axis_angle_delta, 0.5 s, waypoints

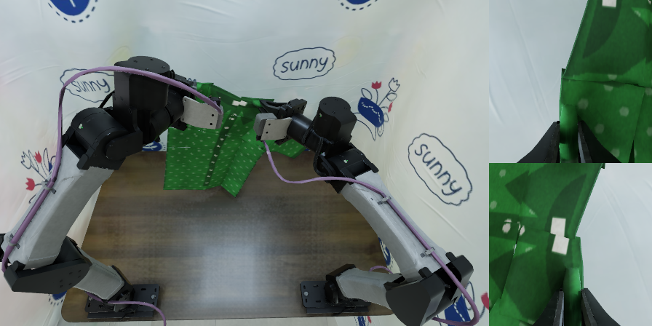R 363 -86 438, 72 69 -7, 26 -17 95, 11. L 350 79 503, 90 -30 -33, -27 22 -94, 11. Camera -97 -17 880, 55 -3 -83, -2 -100 3

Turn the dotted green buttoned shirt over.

right position: 6.5 -0.4 4.0; rotation: -0.21 -0.83 -0.51 12.0; gripper: 0.0
left position: 6.7 -0.5 3.3; rotation: -0.36 -0.78 -0.51 13.6; gripper: 0.0
